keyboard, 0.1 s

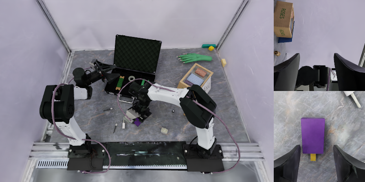R -8 828 299, -33 87 -37, -77 -2 64, 58. L -137 651 502, 85 -5 52, -13 -98 12, 60. Camera 859, -2 87 50, 100 3 0

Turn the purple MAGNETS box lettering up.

R> x1 L> x1
